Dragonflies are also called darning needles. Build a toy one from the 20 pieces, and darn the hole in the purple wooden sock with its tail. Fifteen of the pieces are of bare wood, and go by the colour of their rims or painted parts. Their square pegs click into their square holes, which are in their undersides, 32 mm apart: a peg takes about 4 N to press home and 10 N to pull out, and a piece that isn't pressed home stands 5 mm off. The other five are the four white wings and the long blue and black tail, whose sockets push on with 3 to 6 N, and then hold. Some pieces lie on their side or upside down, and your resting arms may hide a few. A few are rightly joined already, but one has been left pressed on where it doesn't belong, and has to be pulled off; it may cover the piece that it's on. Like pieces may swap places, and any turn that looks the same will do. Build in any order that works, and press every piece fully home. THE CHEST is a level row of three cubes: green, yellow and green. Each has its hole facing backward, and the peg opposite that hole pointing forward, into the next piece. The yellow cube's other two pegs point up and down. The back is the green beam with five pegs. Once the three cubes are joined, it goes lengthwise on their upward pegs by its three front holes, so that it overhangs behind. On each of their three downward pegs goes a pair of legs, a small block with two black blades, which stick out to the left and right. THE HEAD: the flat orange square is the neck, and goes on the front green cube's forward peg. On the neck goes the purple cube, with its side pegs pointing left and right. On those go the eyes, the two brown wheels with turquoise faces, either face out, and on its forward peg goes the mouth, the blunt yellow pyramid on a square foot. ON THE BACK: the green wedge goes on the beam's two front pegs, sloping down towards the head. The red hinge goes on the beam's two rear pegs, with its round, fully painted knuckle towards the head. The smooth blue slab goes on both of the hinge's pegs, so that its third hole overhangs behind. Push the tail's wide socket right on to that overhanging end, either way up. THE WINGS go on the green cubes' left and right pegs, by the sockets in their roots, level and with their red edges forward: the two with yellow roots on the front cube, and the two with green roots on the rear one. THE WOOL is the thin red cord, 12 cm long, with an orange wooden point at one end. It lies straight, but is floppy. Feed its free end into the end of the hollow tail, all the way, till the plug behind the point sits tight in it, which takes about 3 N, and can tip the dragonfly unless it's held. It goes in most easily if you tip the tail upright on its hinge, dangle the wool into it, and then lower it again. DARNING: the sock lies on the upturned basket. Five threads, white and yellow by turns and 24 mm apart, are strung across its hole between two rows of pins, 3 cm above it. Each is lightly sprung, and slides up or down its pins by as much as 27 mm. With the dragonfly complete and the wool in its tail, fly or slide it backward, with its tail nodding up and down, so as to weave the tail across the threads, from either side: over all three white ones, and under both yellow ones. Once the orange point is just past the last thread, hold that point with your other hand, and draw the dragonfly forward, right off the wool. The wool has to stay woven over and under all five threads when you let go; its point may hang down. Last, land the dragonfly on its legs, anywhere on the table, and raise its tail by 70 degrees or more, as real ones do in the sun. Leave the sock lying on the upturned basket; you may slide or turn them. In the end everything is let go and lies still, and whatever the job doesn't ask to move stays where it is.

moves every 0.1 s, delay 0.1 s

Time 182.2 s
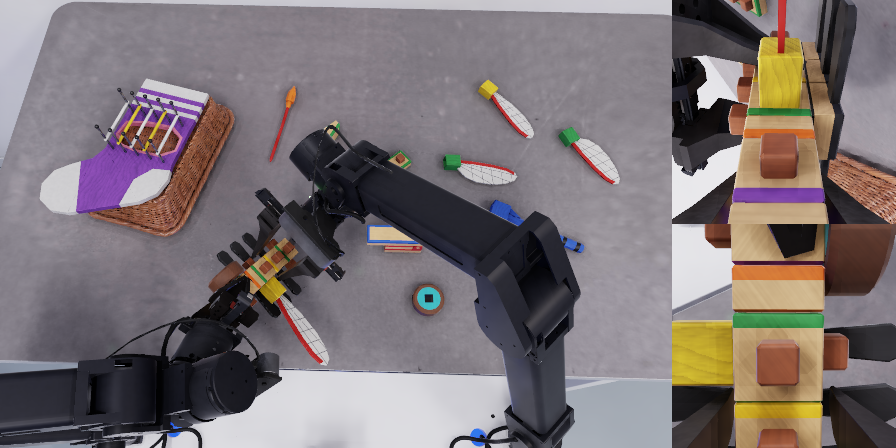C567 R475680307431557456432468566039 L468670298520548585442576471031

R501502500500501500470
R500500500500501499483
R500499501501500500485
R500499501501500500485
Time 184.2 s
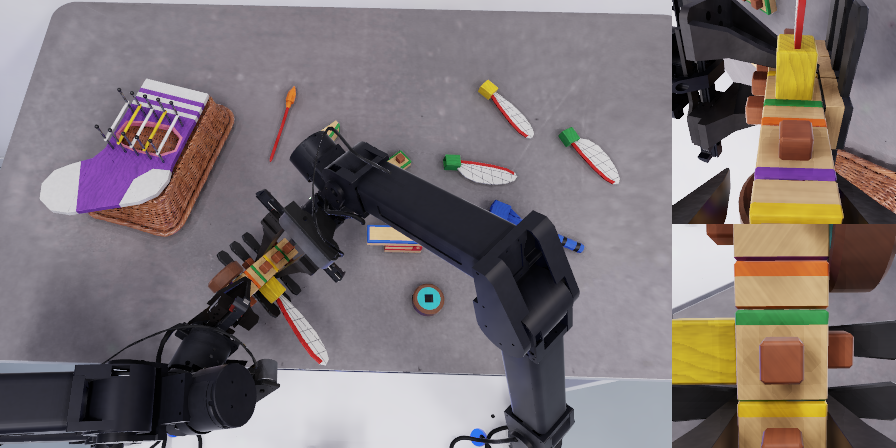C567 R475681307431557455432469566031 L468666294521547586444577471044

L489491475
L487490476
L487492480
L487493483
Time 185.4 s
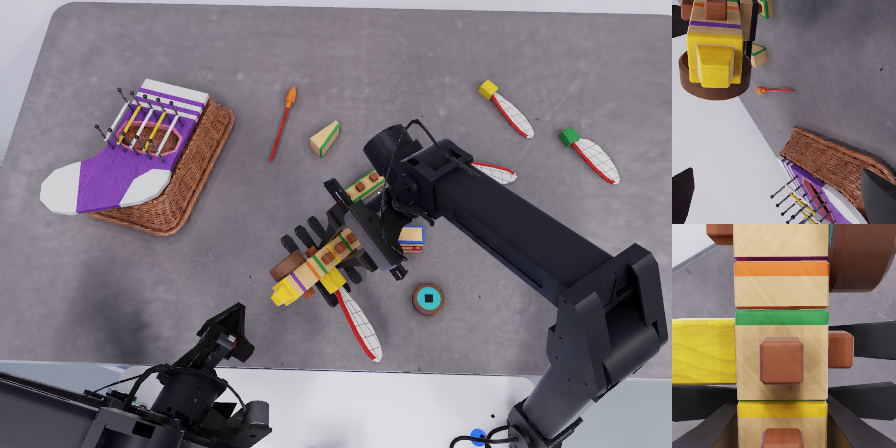C567 R504677312433570477440467573031 L469660284517553583449577461078

R566495508509508491490 L535516507477491497500
R566495508509508491490 L540518507474489496500
R566494508509508491490 L543522506472489494500
R566494507509508491490 L543525505472490493500
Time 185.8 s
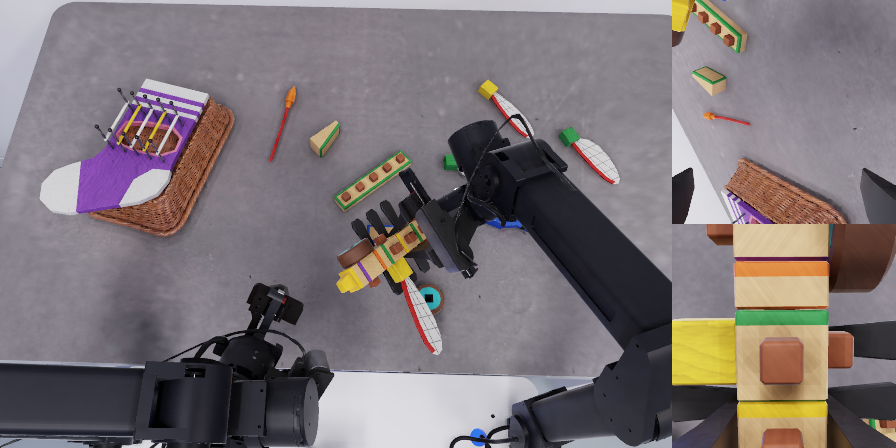C567 R533673316440580497447463577031 L487665288510577563467563429078

R566494506508508491490 L545527505472491491500
R566495506508507491490 L547529506472490489500
R566494506508507491490 L549532507472491487500
R565493507508507491490 L550534508472492485500
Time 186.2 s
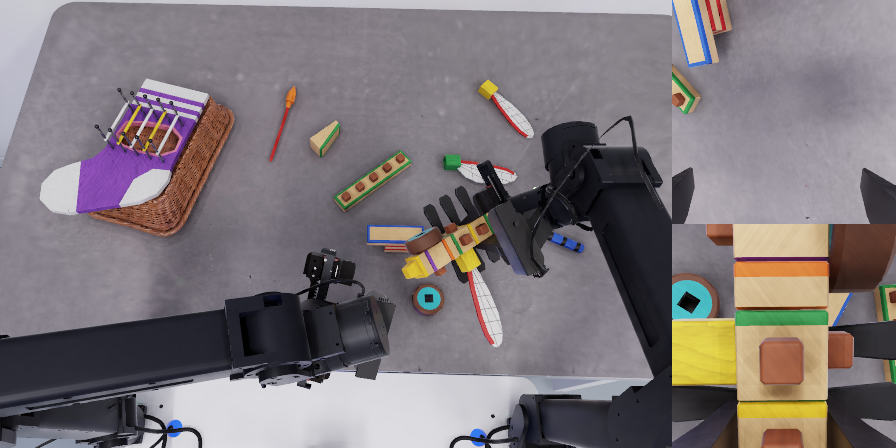C567 R556671319448585512453460579031 L504673292515590541485543411078

R557493506508506492490 L552535508473493483500
R549495505507505493490 L553536509475494481500
R538496503505504494490 L547534506478495482500
R530497502503503495490 L542531503480496484500
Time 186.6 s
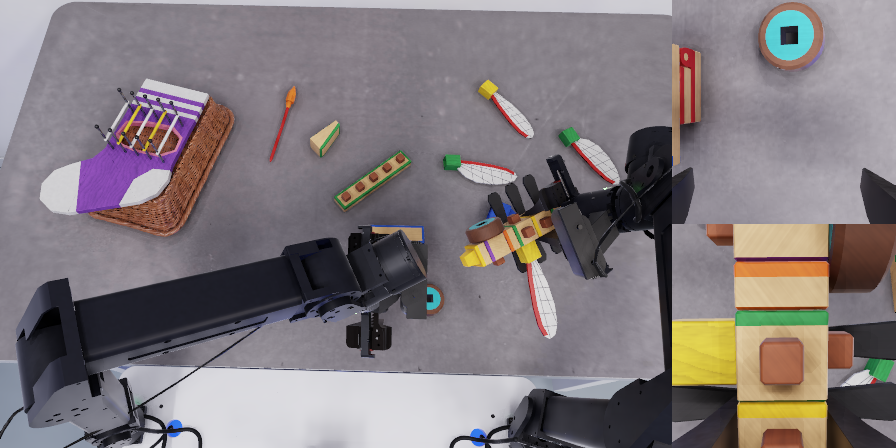C567 R577668321459587526457456579031 L524686299535592516504515401078

R520498501501501497490 L533524500483497487500
R514499500500501498490 L526520499486498490500
R506500499 L517515497490500494500
R502501498 L512512496492500496500
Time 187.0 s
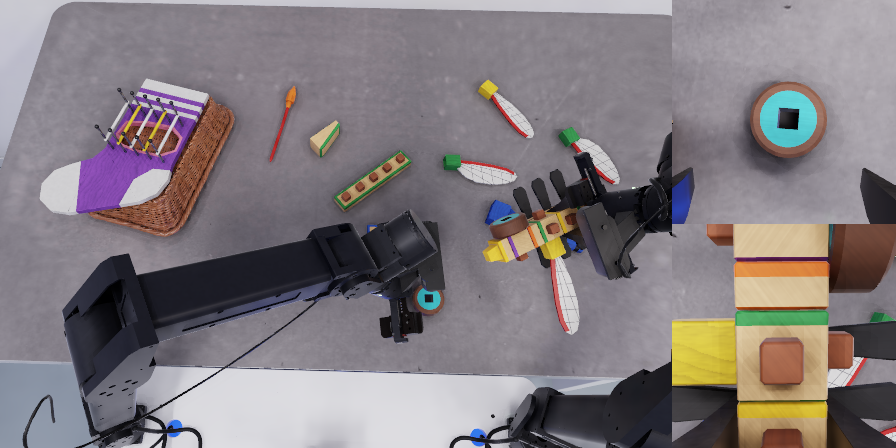C567 R582667322461587528458455579031 L534691301546588506509502400078

R500501498 L505509494494501499500
R500501498 L501507494496501500500
R501501498 L499507494496502501500
R500501498 L498507494496502501500
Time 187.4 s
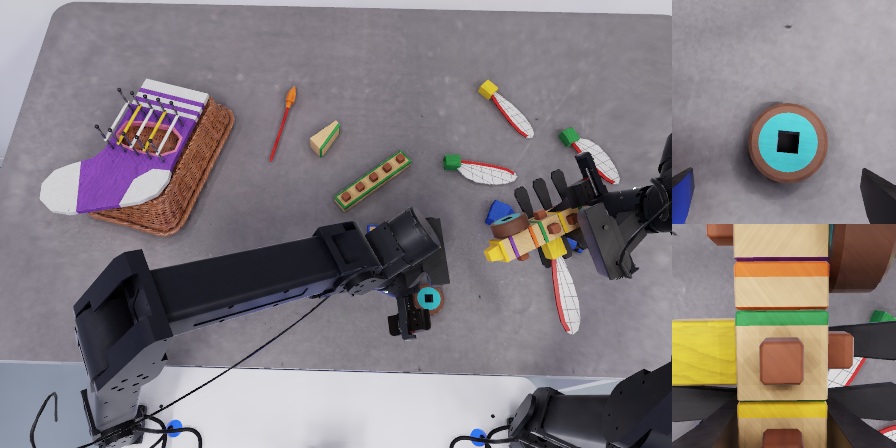C567 R582667322461587528458455579031 L535691302548587505510501401078

R500501498 L498507493496502502500
R501501498 L498508493496502502500
R501501498 L498508493496502502500
R500501498 L497509492496502502500
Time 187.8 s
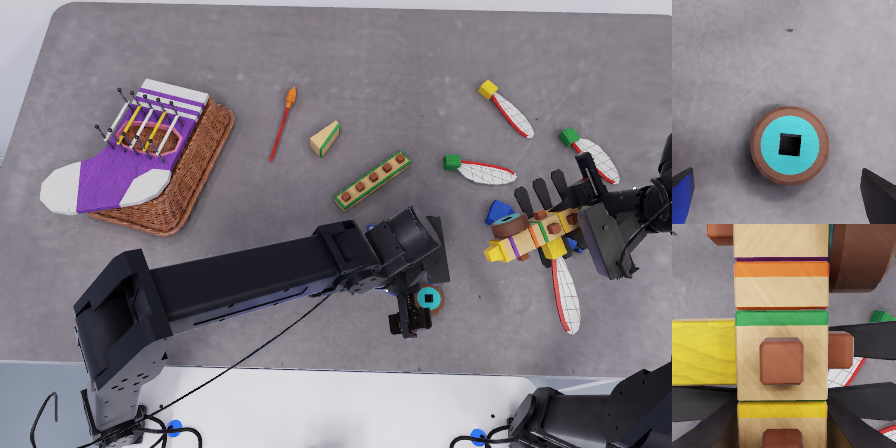C567 R582667322461587529458455579031 L535691302548587505510500401078

R500501498 L497508492496502502500
R500501498 L497508492496502502500
R500501498 L497508492496502502500
R500501498 L497508492496502502500
L497508492496502502500
L497507494497501502500
L498505496
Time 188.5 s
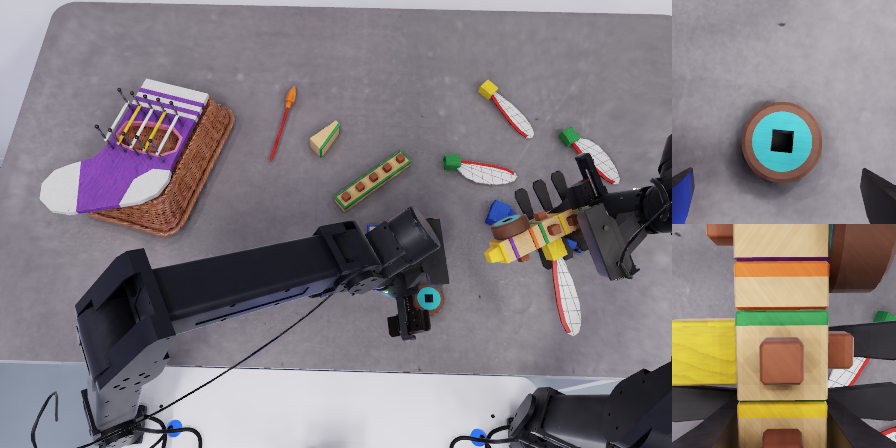C567 R582668321461588528458456579031 L534692300547588502509498400078

L500502498
L500502498
L500501498
hold
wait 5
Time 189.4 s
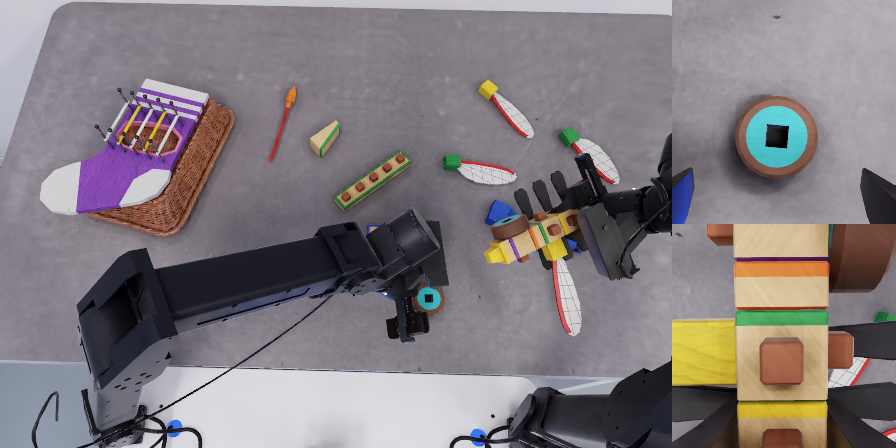C567 R582668321461588527457456579031 L534693300547588502509497400078

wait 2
L502504500500501500500
L505508501
L508514501501503500500
L512517502501504499500
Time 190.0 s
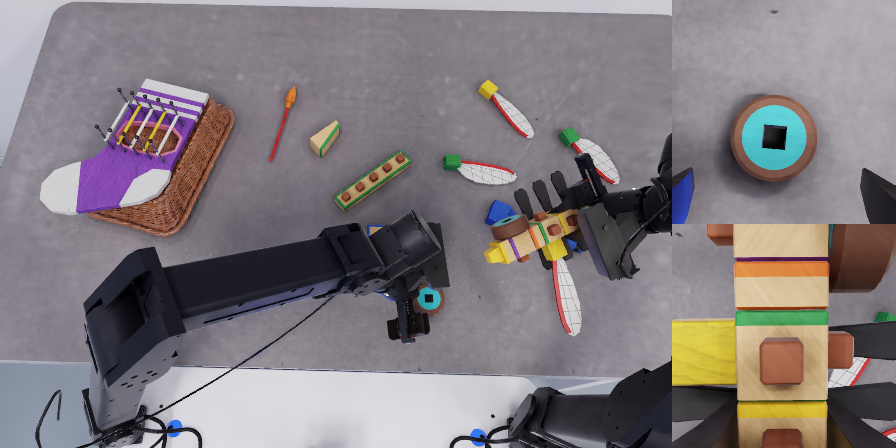C567 R582668321461588527457456579031 L535696300546589501508497400078

L513519502501504499500
L513519502501504499500
L511515502502503499500
L510512501501503499500
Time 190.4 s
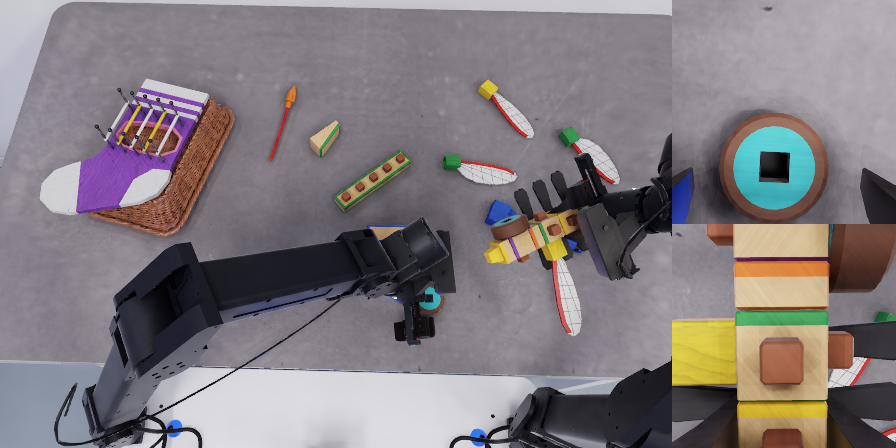C567 R582668321461588527457456579031 L540705300545589499504497400078

L506505501
L503501501
L502499501501501499460
L502499501501501499460
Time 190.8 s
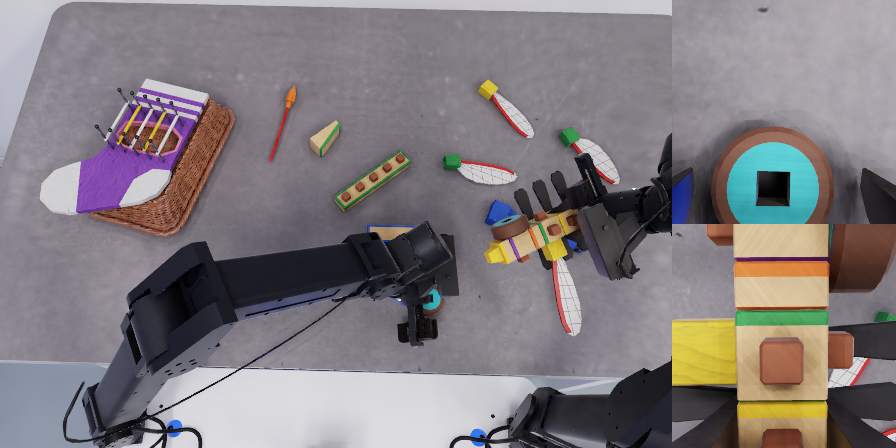C567 R582668321461588527457456579031 L541706300546589498503497400058

L501499501501501499472
L501499501501500499486
L501499501501500499486
L501499501501500499486
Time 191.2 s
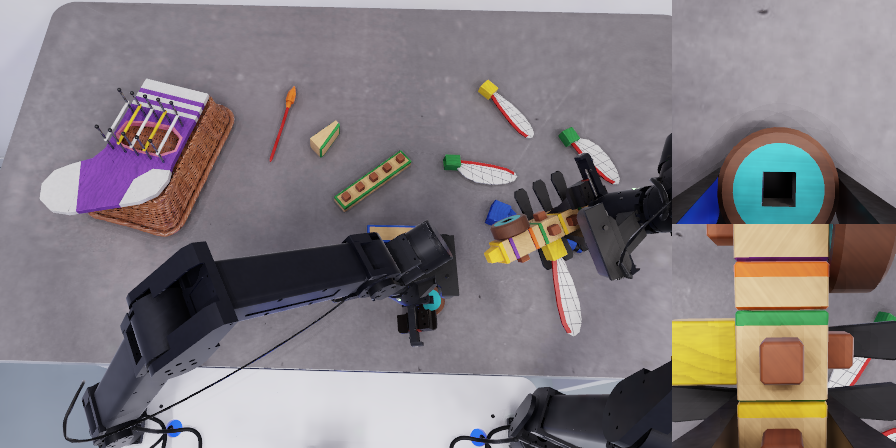C567 R582668321461588527457456579031 L541706300546589499502497400051

L501497501
L501495501
L501489501
L500482501
L500476501
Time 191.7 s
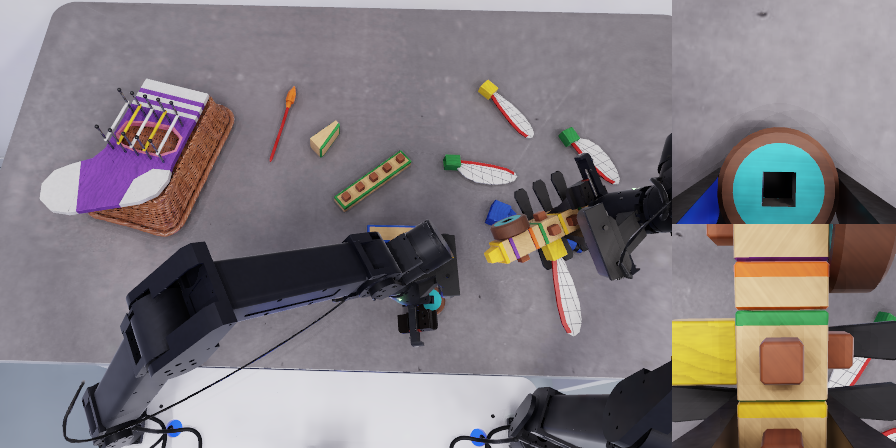C567 R582668321461588527457456579031 L541703300546589498502497400051

L500474501
L500484501
L499493501
L499498501
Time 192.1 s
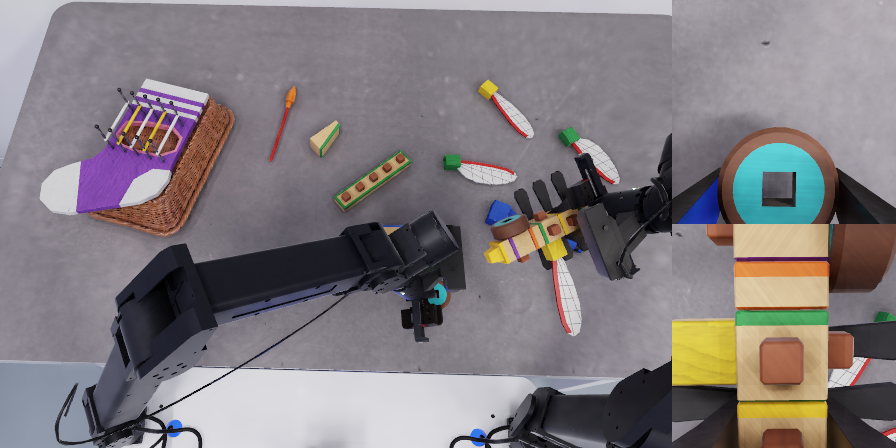C567 R582668321461588527457456579031 L541697300546589499502497400051

L499498501
L500497501
L500497501
L500497501
L500497501
L500497501
L500497501
L500497501
L500497501
L500498501
hold
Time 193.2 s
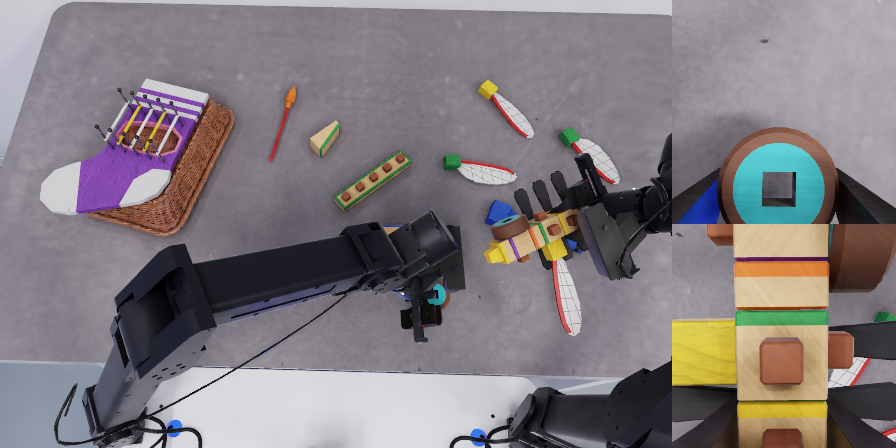C567 R582668321461588527457456579031 L541697300546589499502497400051

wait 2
L497496501498497500490
L494492501495494499490
L488486501490489498490
L484482500486486498490
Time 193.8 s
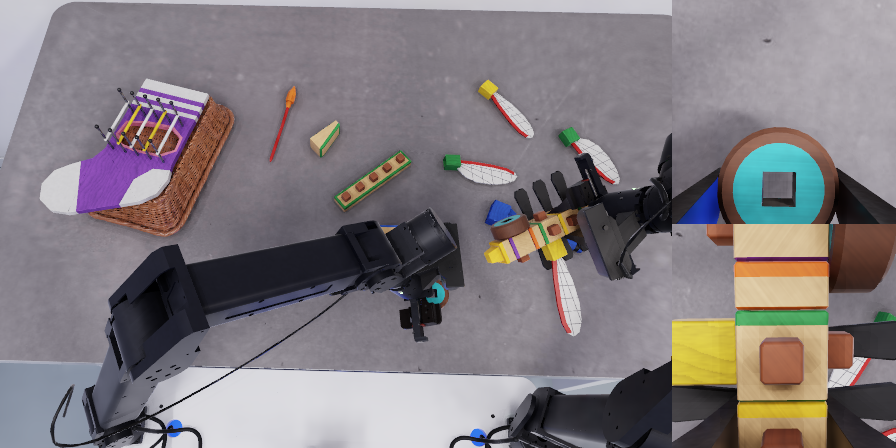C567 R582668321461588527457456579031 L539694300548588498508493401051

L481477500482481498490
L478475499480479498490
R492500505502498501490 L477475498478477498490
R485499509503497502490 L477475498478477497490
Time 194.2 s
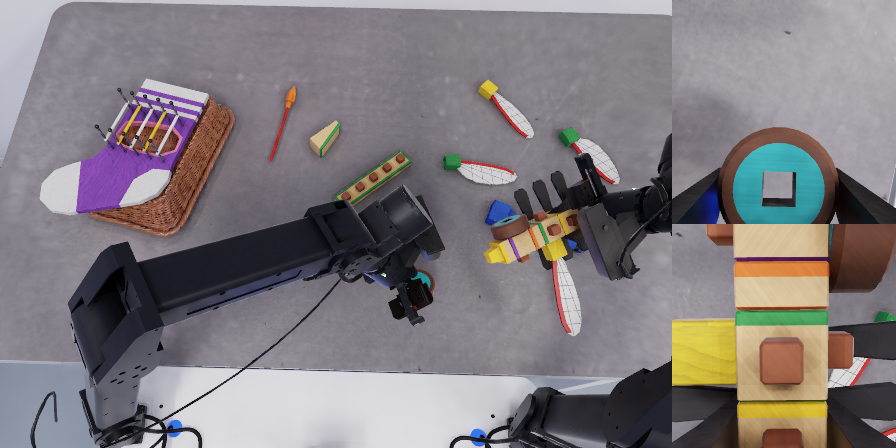C567 R581668322461588527456456579031 L532684301552585491534470411051

R471497516505496505490 L477474498478477497490
R459495520506496508490 L477473499478477498490
R445493521507494512490 L478473498478478498490
R438491520507493514490 L477475498478478498490
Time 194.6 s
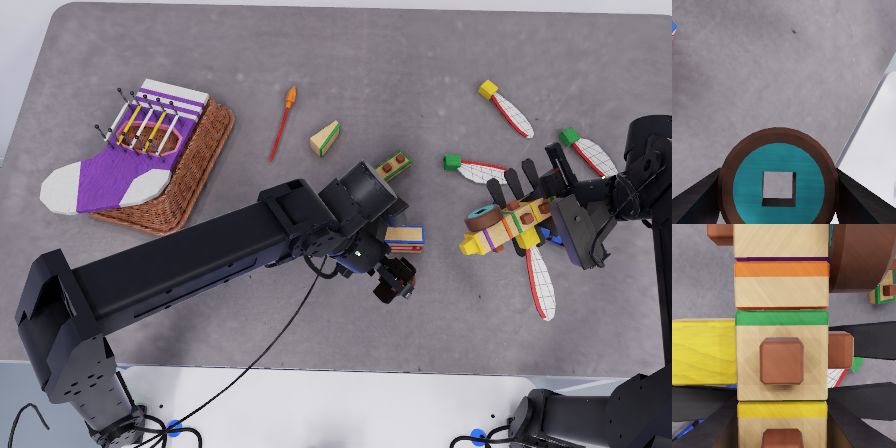C567 R567667328453584529453449572031 L523673302558580486555448435051

R434488514505492515490 L479477498481480498490
R433486510504491516490 L482480499483482498490
R433486502503490516490 L485483501487486499490
R433485496502490516490 L487484503489489499490
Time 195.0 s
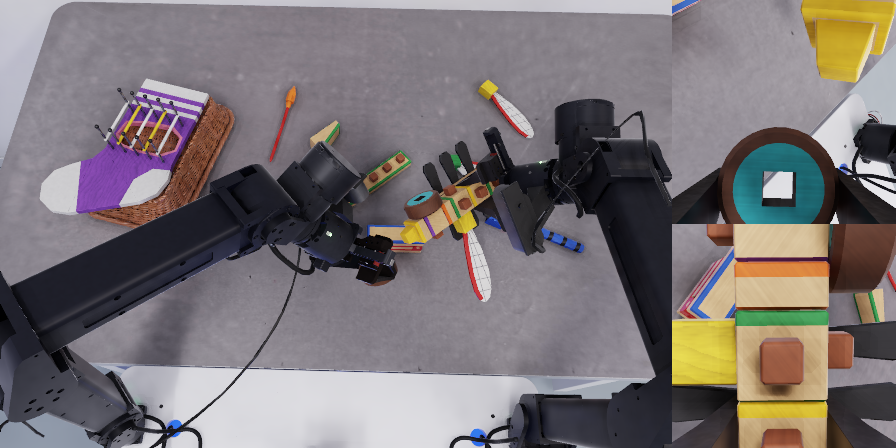C567 R539663331434571524454437562031 L516665303564575484567435464051

R442485492501491515490 L490487504493494499490
R450485490500491514490 L494489505497498499490
R462487491500493511490 L497494502
R468489491499494509490 L498498501
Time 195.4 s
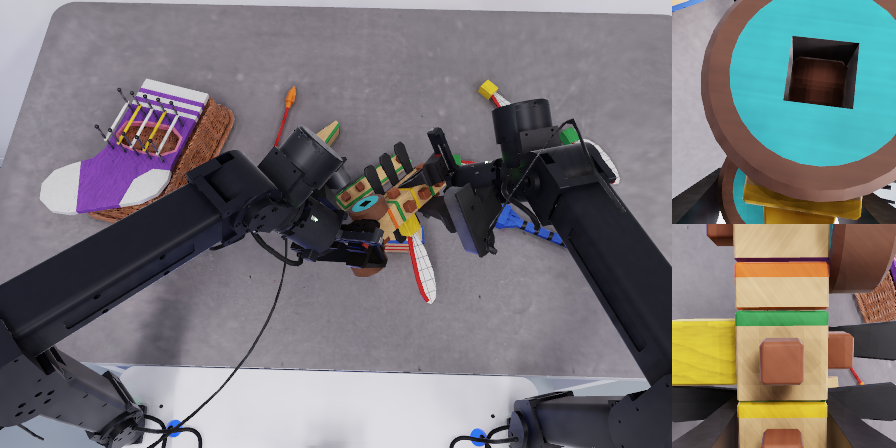C567 R522660327423562516456431557031 L514661304565574483568433469051

R478492493499496507490
R485494496500497506490
R490493497500498505490
R491493498500498505490 L502498501
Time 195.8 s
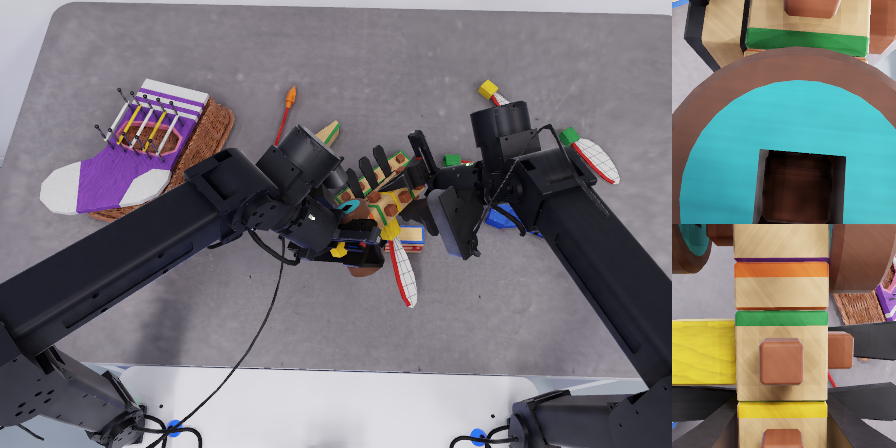C567 R519660327422561515457431558031 L513662304564575483569434470051

R492493498500498505490 L503498501
R492493498501498504490 L502499501
R492493497501497504490 L502499501
R493493497500497504490 L502499501
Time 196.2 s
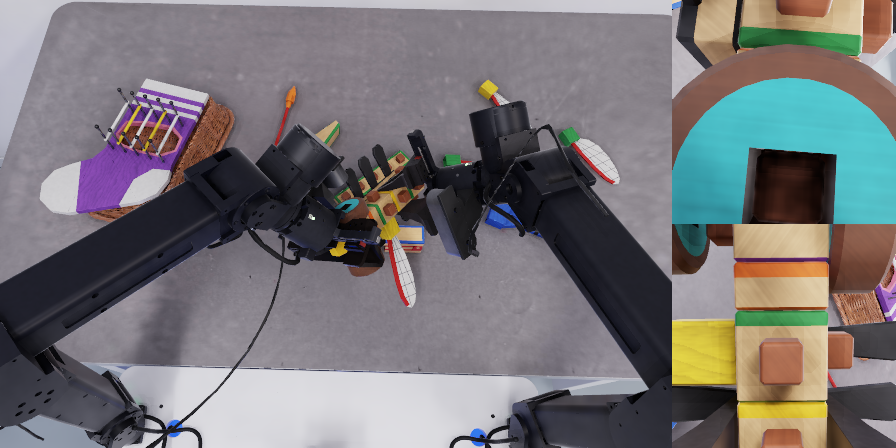C567 R519660327422561515457431558031 L513662304564575483569434470051

R493493497500497504490 L502499501
R493493497501497505490 L502499501
R493493497501497505490 L502499501
R492492497501497505490 L502499501
R493492496500497505490 L502499501
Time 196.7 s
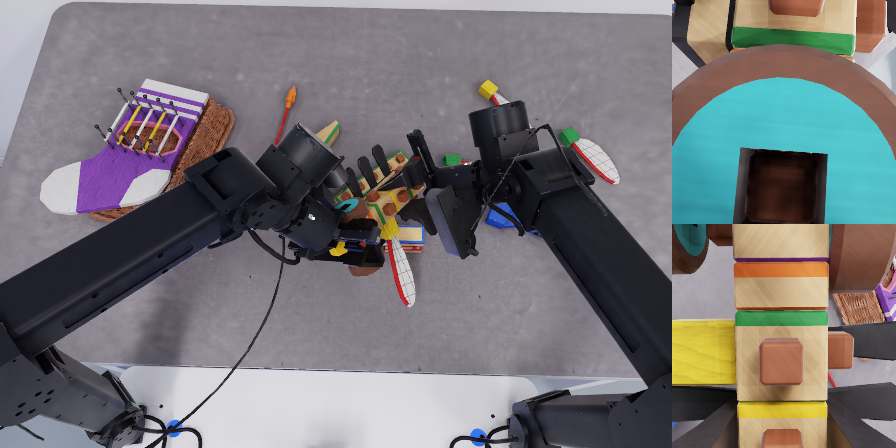C567 R518660327422561515457431558031 L513661304565574483568434469051

R493492496500497504490
R493492496501497504490
R493493496500497505490
R493493496501497505490
R492493496501497505490
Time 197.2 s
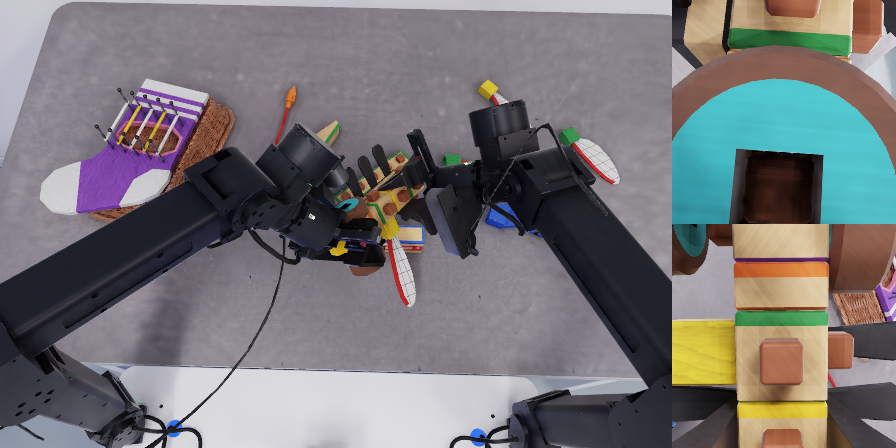C567 R519660327422561515457431558031 L513661304565574483568433469051

R492492496500497505490
R493492496500497504490
R493492496500497504490
R492493496500497505490
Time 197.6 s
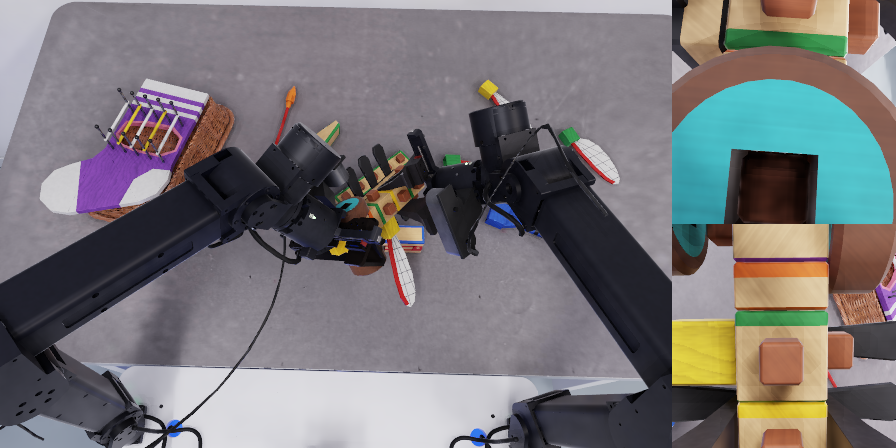C567 R519660327422561515457431558031 L513661304565574483568433469051

R492493495500497505490
R492493496501497505490
R492492496501497505490
R492492496501497505490
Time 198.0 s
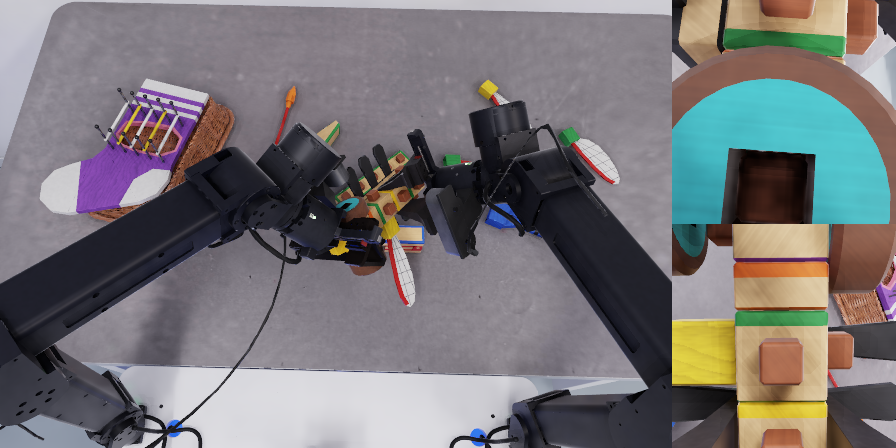C567 R519660327422561516457431558031 L514661304565574483568433469051

R493492496500497505490
R493492496500497505490
R492492495500496505490
R492492495500496505490
R492492495500496505490
R492492495501496505490
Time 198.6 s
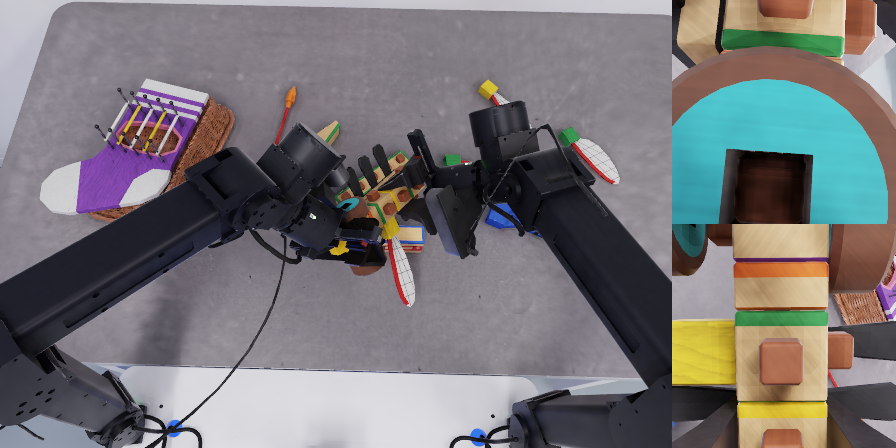C567 R519660327422561515457431558031 L514661304565574483568433469051

R492492495501496505490
R492492495501496505490
R492492495501496505490
R492492495501496505490
R493492496500497505490
R494492496500497504490
R494493496500497504490
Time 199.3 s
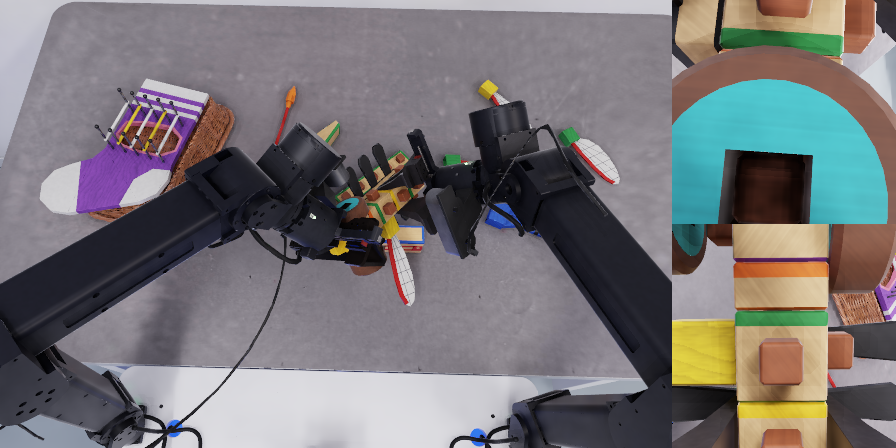C567 R519660327422561516457430557031 L514661304565574483568433469051

R494493496500498504490
R494493496499498504490
R494493496499498504490
R494493496499498504490
R494493496499498504490
R494493496499498504490
R494493496499497504490
R494493496499498504490
R494493496499498504490
R494493496499498504490
R494493496499498504490
R494493496499498504490
R494493496499498504490
R494493496499498504490
R494493496499498504490
R495494496499498504490
R495494496499498504490
R495494496499498504490
R495494496499498504490
R495494496499498504490
R495494496499498504490
R495494496499498504490
R495493496499498504490
R495493496499498504490
R495494496499498504490
R495494496499498504490
R495494496499498504490
R495494496499498504490
R495494496499497504490
R495494496499498504490
R495494496499498504490
R495494496499498504490
R495494496499498504490
R495494496499498504490
R495494496499498504490
R495494496499497504490
R495494496499497504490
R495494496499498504490
R495494496499498504490
R495494496499498504490
R495494496499498504490
R495494496499498504490
R495494496499498504490
R495494496499497504490
R495494496499498504490 L501502500
R495494496499498504490 L502503501500501499490
R495494496499498504490 L504505501501502497490
R495494496500497504490 L506507502501503496490
R494493496500497504490 L505506502501503497490
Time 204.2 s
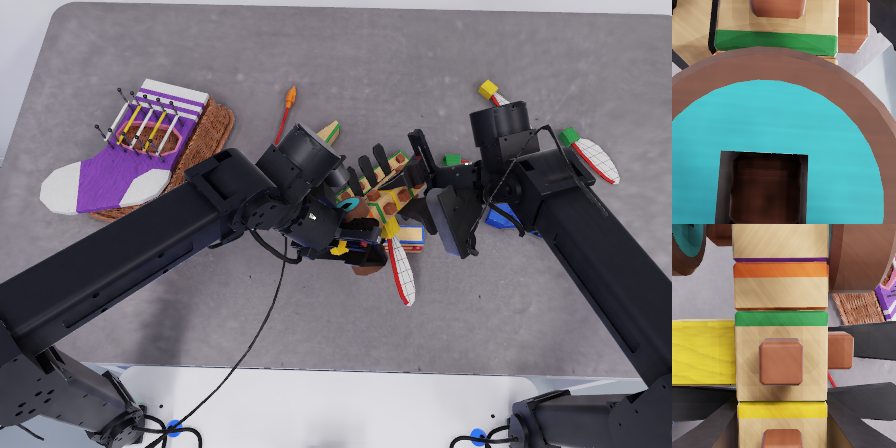C567 R519661327423561516457430557031 L514661305567572482564431466051

R493492496500497504490 L504505501
R492491495499497505490 L503505501
R492491495499497505490 L503505501
R492491495499497505490 L503505501
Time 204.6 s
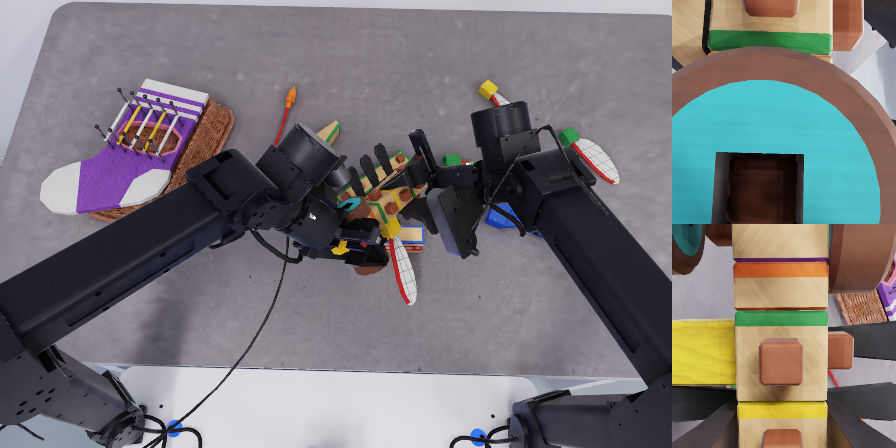C567 R519661328423562516457431558031 L515661305568571482563431465051

R491491495499497505490 L502504501
R491491495499497505490 L502505501
R491491494499497505490 L502505501
R491491495499497505490 L502505501
R491491494499497505490 L502505501
R491491494499497505490 L502505501
R491491495499497505490 L502505501
R491491495499497505490 L502505501
R491491494499497505490 L502505501
R491491494499497505490 L502505501
R491491495499497505490 L502505501
R491491495499497505490 L502505501
R491491494499497505490 L502505501
R491491494499497505490 L502505501
R491491495499497505490 L502505501
R491491495499497505490 L502505501
R491491494499497505490 L502505501
R491491494499497505490 L503506501
R491491495499497505490 L504507502
R491491494499496505490 L506509503500500499490
R491490494499496506490 L507510503
R489489493499496507490 L507509502
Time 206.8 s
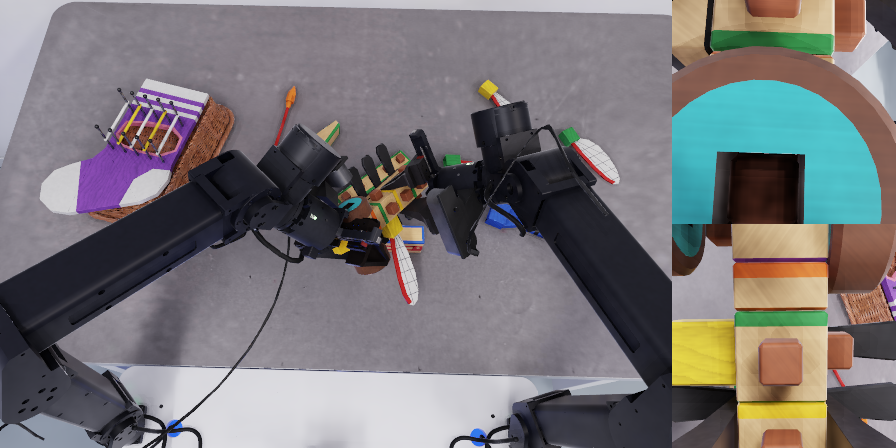C567 R520662328424563517456432558031 L515663305568571482563431465051

R488487493499495507490 L505507501
R487487492499495508490 L505506501
R486486492499495508490 L504505500
R486486492499495508490 L504505500
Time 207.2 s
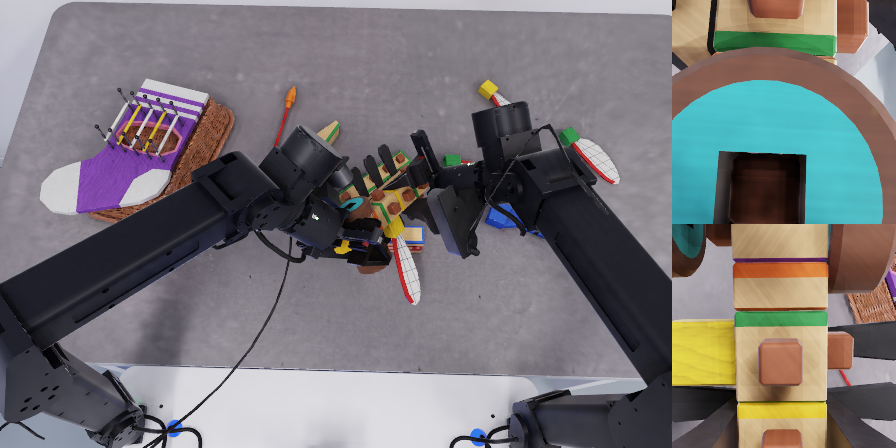C567 R521662328425564518456432558031 L516663306568571482563431465051

R486486492499495508490 L504505500
R486486492499495508490 L504505500
R486486492499495508490 L504505500
R486486492499495508490 L504505500
R486486492499495508490 L504505500
R486486492499495508490 L504505500
R486486492499495508490 L504505500
R486486492499495508490 L504505500
R486486492499495508490 L504505500
R486486492499495508490 L504505500
R486486492499495508490 L504505500
R486486492499495508490 L504505500
R486486492499495508490 L504505500
R486486492499495508490 L504505500
R486486492499495508490 L504505500
R486486492499495508490 L504505500
R486486492499495508490 L504505500
R486486492499495508490 L505506500500501499490
R486486492499495508490 L506507501500502498490
R486486492499495509490 L508508501499502497490
R485485491499494509490 L510509501499503496490
R484484491499494510490 L509508500499503497490
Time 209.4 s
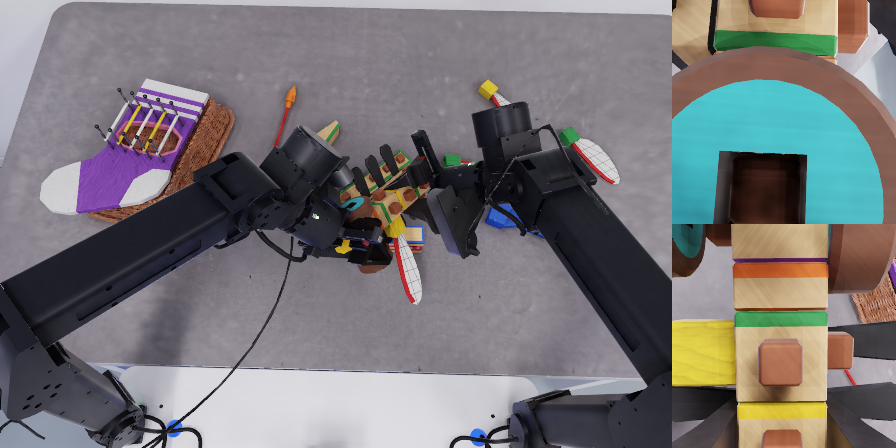C567 R522663329427566519455433559031 L517664306570569481561429465051

R482482490499493511490 L507506500500502498490
R481481489499492512490 L506505499
R480481489499492512490 L506505499
R480481488499492512490 L506505499
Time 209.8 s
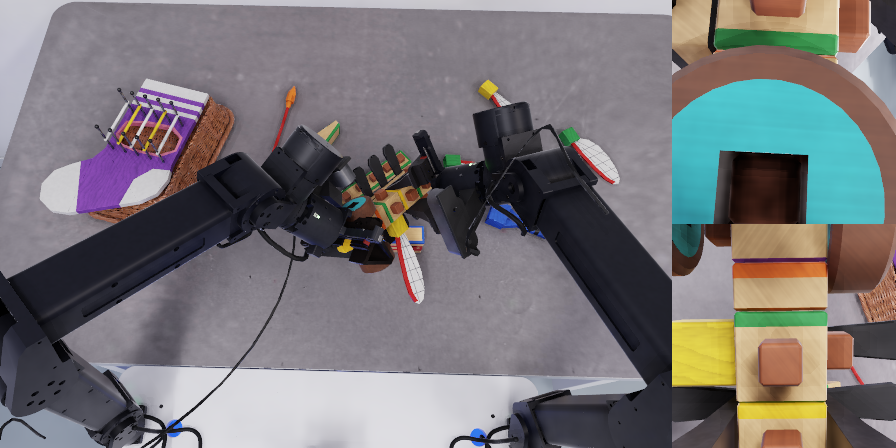C567 R522663329428566519455433559031 L517665306570568480560428465051

R480481488499492512490 L506505499
R480481488499492512490 L506505499
R480481489499492512490 L506505499
R480481489499492512490 L506505499
R480481488499492512490 L506504499
R480481488499492512490 L506505499
R480481489499492512490 L506505499
R480481488499492512490 L506505499
R480481488499492512490 L506505499
R480481488499492512490 L506505499
R480481488499492512490 L506505499
R480481488499492512490 L506505499
R480481489499492512490 L506505499
R480481488499492512490 L506505499
R480481488499492512490 L506505499
R480481489499492512490 L506505499
R480481489499492512490 L506505499
R480481488499492512490 L509507500501503497490
R480481488499492512490 L512510502501504495490
R480481488499492512490 L511509501501504496490
R477479486498491514490 L509507500501503497490
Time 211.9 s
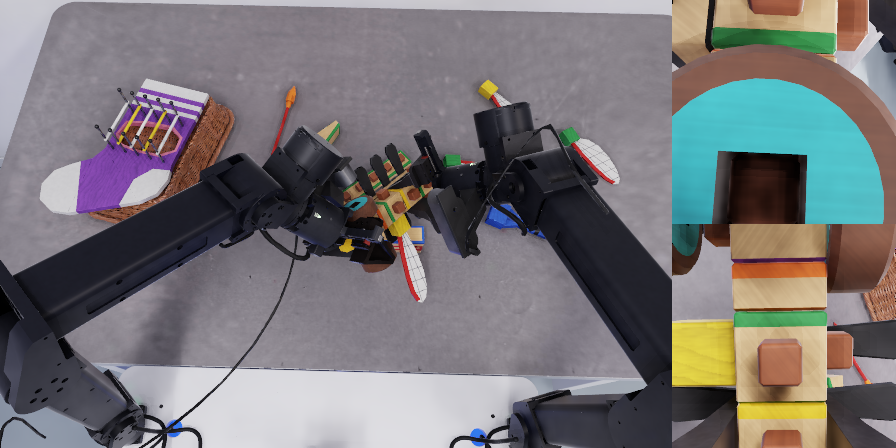C567 R524664330430568521454434559031 L518666307572566479557427463051

R475477485498490515490 L507503500501502498490
R475477485498490515490 L506502502
R475477485498490515490 L504499505
R475477485498490515490 L502497506
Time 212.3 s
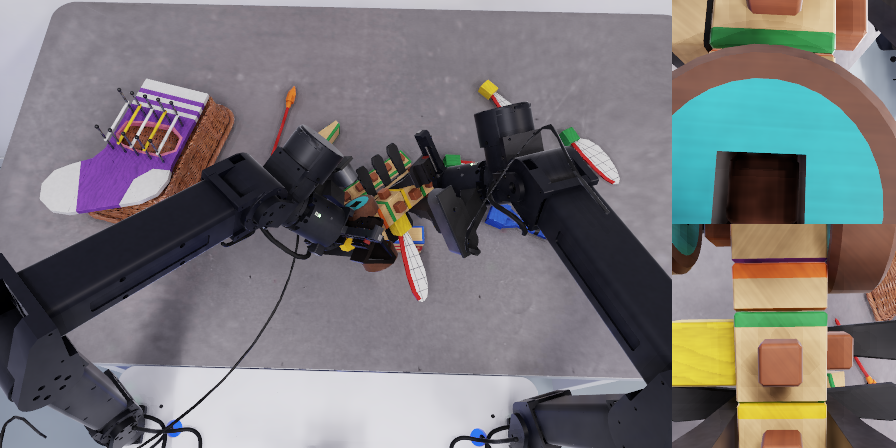C567 R524664330430568522454434559031 L518665307572566478556426463051

R475478484497490515490 L502498506
R476480483497490514490 L502499505
R477481482497490514490 L502500506
R477481482497489513490 L502500507
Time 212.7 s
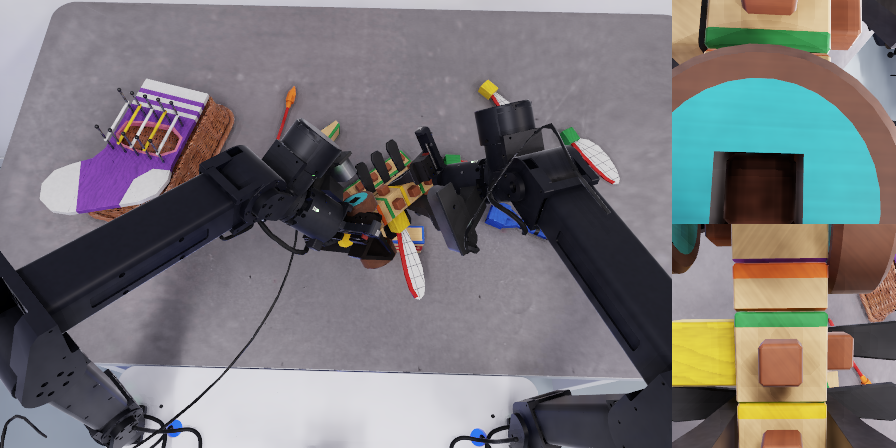C567 R523663331429566522456433559031 L517664308572565477556426463051

R477482482497489513490 L503501507
R478483481497489513490 L503502506
R478484481497489513490 L503502506
R478484481497489513490 L503502506
